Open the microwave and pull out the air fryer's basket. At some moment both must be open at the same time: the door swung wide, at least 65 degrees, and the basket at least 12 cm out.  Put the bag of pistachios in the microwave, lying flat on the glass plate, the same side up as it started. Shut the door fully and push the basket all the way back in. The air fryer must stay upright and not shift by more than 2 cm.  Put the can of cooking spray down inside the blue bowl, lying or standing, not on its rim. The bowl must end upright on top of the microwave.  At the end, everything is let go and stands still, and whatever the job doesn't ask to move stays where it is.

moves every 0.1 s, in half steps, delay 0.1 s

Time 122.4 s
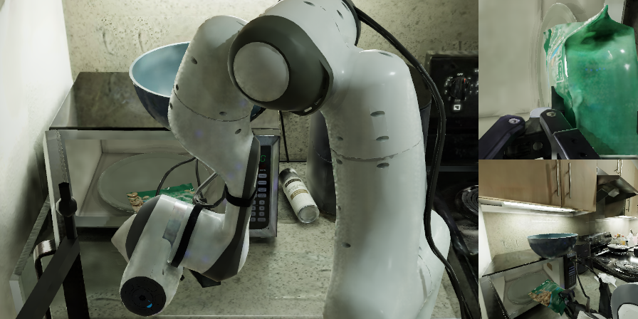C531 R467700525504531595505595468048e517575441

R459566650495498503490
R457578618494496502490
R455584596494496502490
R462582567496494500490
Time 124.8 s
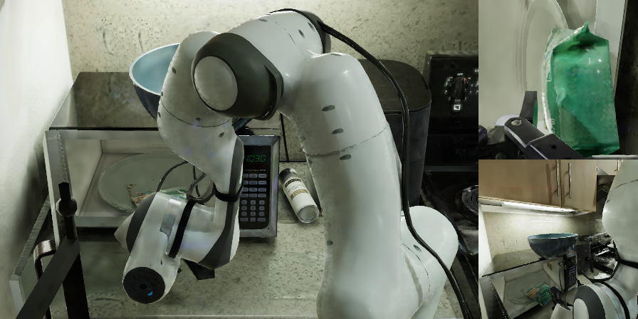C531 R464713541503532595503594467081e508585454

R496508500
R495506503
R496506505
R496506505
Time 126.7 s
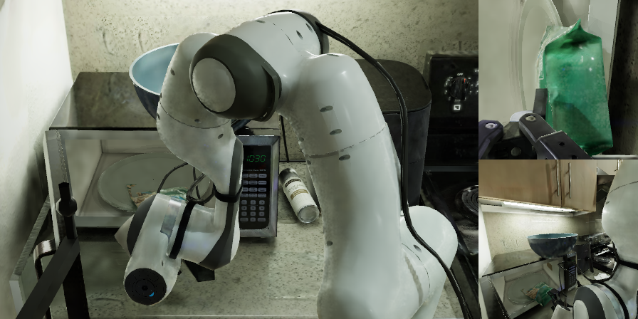C531 R464714541502533594503594467059e507585455

R503494508500500500460
R503490515500500500460
R497488535500500500461
R493488552500500500470
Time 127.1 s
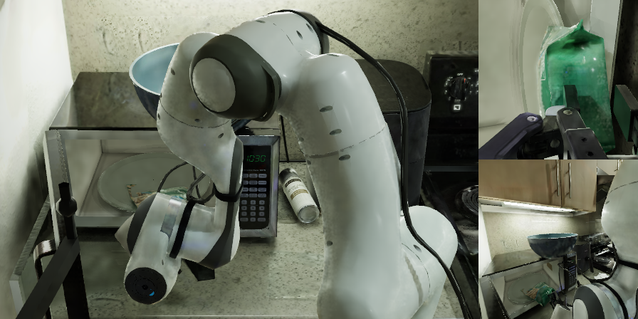C531 R463713543502533594503594467021e507586455

R486490566499502498480
R484496575498502497489
R480502580
R478506583
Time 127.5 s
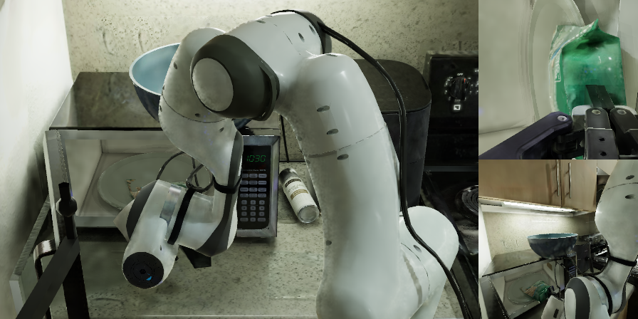C531 R462711550502533594501594467001e507586457

R477508582
R477508579
R480508568
R480508558
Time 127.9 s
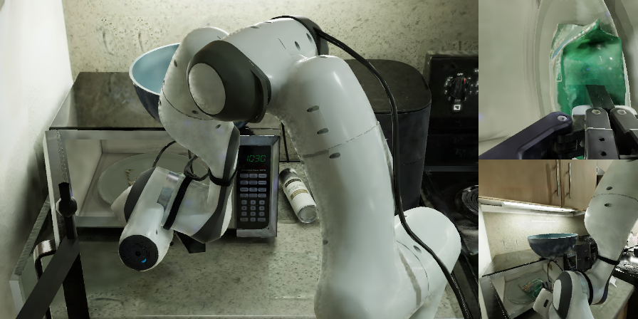C531 R458711562503533594500594467001e506590461

R486508540
R492506524
R494506513
R498504508
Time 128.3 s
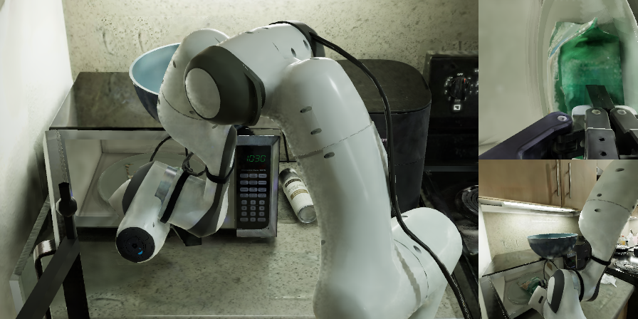C531 R457712567503533594501594467001e505593464

R499502506
R499502506
R499502506
R500502504
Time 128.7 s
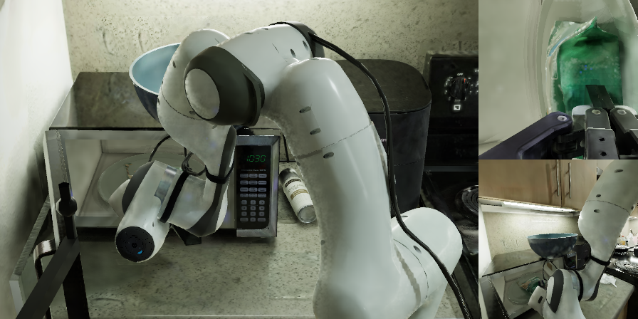C531 R457712567503533594502594467001e505593464

hold
hold
hold
hold
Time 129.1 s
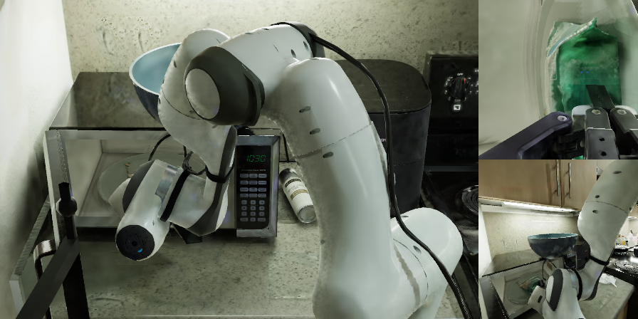C531 R457712568503533594503594466001e505593464

hold
hold
hold
R500482467
R498468435
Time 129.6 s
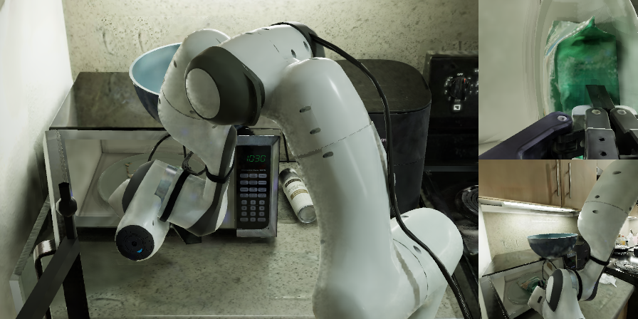C531 R456713567502534594503594466001e506592463

R504446388
R513424351499504503500
R546424332488514508540
R582434328476524511540
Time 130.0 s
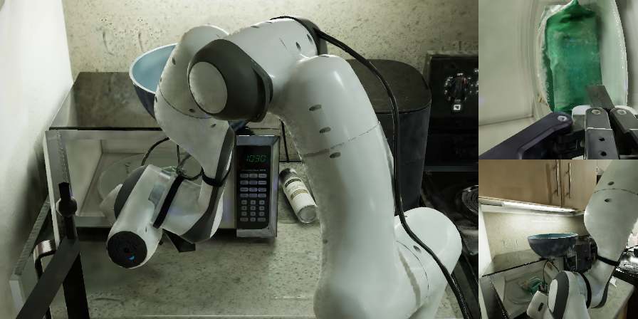C531 R453709552502538593501593462004e509587458

R637460366469538508540
R674486404466546506540
R697508437463554502533
R705524453462556501524
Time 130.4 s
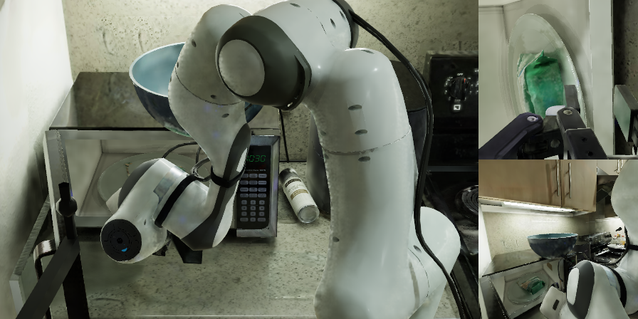C531 R472707536519552583488585449039e518577449

R699528455461560502515
R690528451460560504506
R677524443462560508500
R668522436463560509500
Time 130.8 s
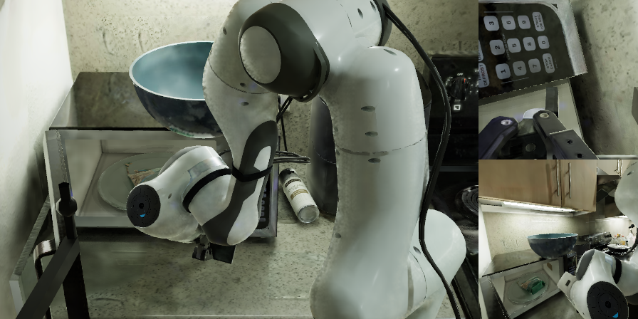C531 R500713532541567561470574439055e525574449

R662520431464562511500
R657518430465562513500
R644514431466562517500
R633512433469562522500
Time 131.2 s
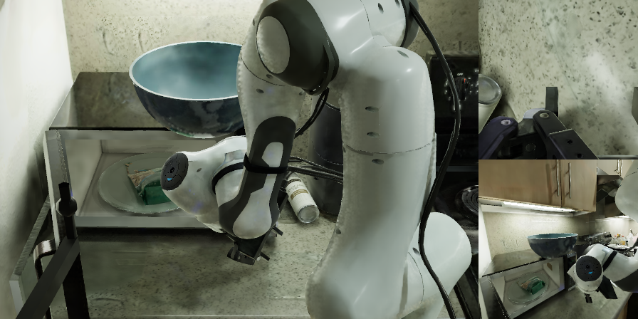C531 R522718525553579533448560440055e532572449

R618506436472562527500
R607502438475562531500
R599498443478562533500
R595494448482562535500
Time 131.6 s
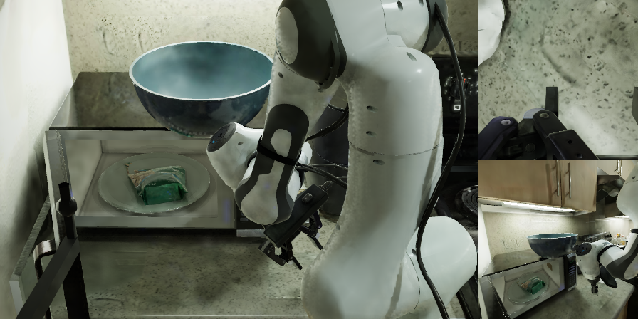C531 R539720519547588505423543453055e539571449

R593482466490560540500
R591474482497558543500
R590456511506556546500
R589442531512552547500
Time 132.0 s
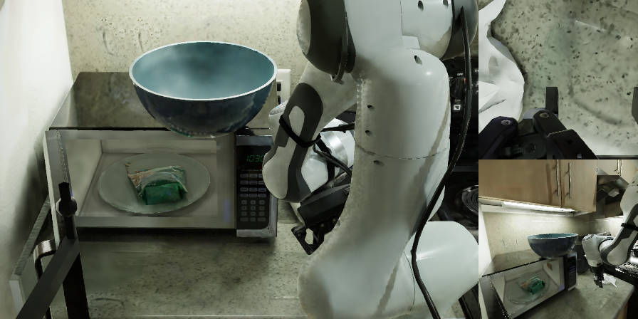C531 R554718519527596490406524478055e546569446

R583418558520536542500
R576400582526522536500
R562390593530508528500
R551388598531500523500
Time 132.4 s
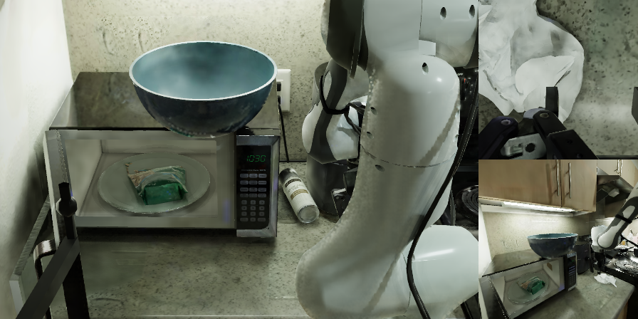C531 R569705533507600501400508494055e552568441

R538402585526496519500
R531418573521496515500
R514452541512498511500
R501478513504500507500
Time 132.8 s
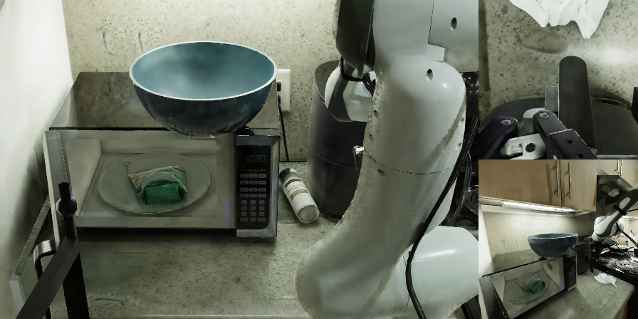C531 R576691547501599516400503491055e554567438

R492498495499502506500
R489504486497502507500
R489506486497502507500
R489506486497502507500
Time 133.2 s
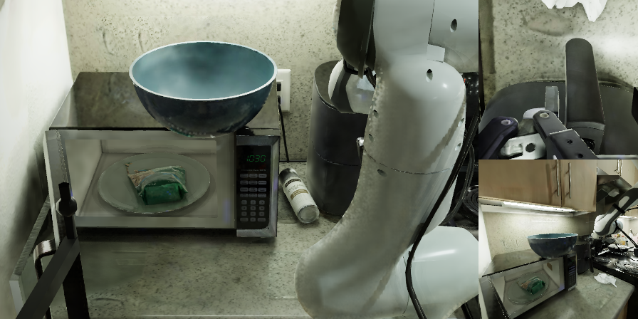C531 R576690548501599517400502491055e554567438

R490506485496502505500
R491506487
R492504488
R493500493
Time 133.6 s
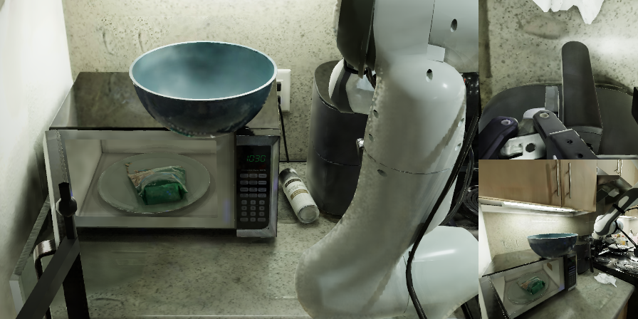C531 R576691547499599516400500492055e554567438

R497498495
R498496497
R499496498
R499496498
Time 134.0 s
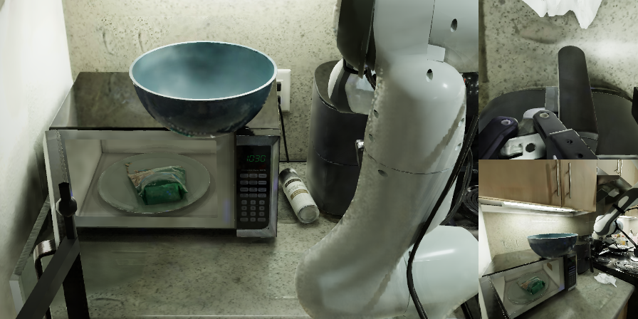C531 R575691546499599515400500492055e554567438

hold
hold
hold
hold
hold
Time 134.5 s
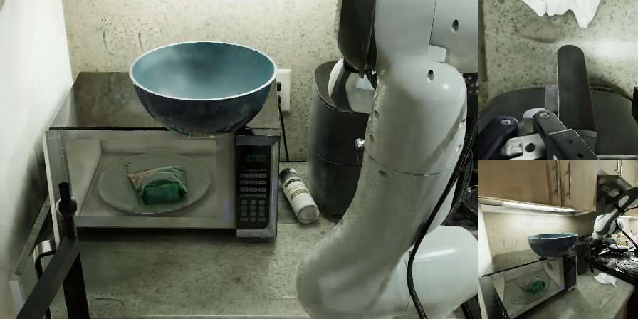C531 R575690546498599515400499492055e554567438

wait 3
R504520524512504500500
R505540549522506500500
R508560568528508499500
R514578577527508497500
R516576568520506494500
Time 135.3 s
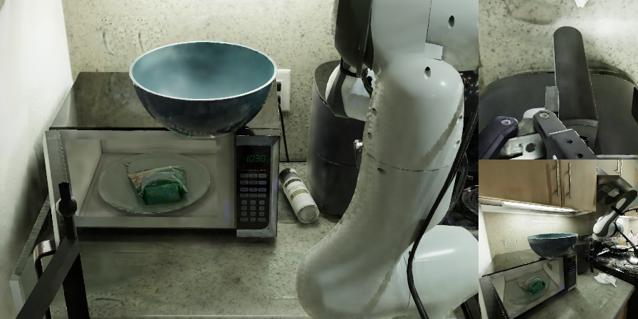C531 R574693551496597525400497495055e553568441

R515568557513504494500
R514546543507502493500
R514526534504500495500
R516512528504500495460
